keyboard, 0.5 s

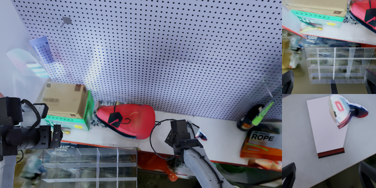R 224 805 328, 27 85 45, 84 1 -54, 94. L -296 579 253, 0 89 46, 100 -2 5, 98. Camera 886, 3 80 60, 100 -4 0

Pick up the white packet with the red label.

R> d1 f1 x1
